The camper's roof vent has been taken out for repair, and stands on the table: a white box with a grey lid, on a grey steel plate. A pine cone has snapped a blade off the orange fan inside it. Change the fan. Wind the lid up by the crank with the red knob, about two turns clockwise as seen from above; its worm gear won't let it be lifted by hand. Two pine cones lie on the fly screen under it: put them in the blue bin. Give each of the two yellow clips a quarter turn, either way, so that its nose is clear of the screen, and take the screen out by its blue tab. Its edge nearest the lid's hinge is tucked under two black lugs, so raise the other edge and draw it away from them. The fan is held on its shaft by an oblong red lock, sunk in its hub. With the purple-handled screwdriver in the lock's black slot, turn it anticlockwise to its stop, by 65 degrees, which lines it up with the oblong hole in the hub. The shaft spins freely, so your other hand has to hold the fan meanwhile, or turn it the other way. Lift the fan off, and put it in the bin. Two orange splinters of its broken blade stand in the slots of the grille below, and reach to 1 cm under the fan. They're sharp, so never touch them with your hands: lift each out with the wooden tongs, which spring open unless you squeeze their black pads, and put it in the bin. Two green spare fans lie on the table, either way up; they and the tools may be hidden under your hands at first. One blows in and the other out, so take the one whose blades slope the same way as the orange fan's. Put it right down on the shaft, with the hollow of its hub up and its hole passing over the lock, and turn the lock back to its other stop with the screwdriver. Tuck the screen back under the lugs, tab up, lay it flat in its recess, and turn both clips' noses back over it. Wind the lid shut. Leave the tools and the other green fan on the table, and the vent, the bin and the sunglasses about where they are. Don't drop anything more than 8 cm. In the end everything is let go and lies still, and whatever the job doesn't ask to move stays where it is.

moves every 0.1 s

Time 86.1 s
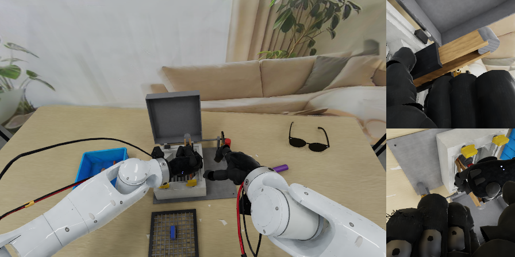C547 R509627329420555524456473414051e599601242 L488652361500561579600495504032e403601264

L500495499
L500488499
L499476500
L499468501
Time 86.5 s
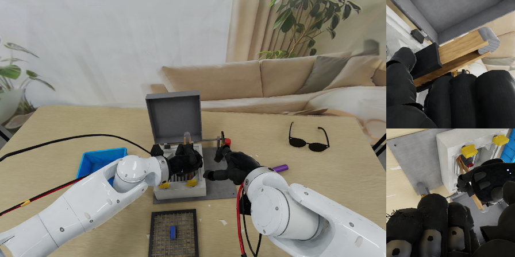C547 R509627329420555524456473414051e599601242 L487647360499563578600497504032e402600264

L500460503
L502456502
L502471502
L502487502
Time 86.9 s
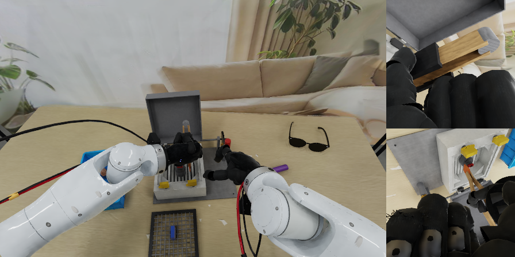C547 R509627329420555524456473414051e599601242 L488635361499562578600496504032e399598264

L500497501
L500498501
L500498501
L500498501
L500498501
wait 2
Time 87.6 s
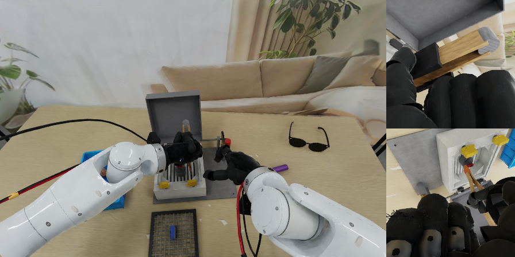C547 R509627329420555524456473414051e600599241 L488635361499562579600496504032e397597264

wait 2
R524511494499499490500 L474492500502498500490
R549521488498498481500 L448484501503496500490
R561525487498498477500 L435483502503495501490
R559525486499497476500 L438482500503496500490
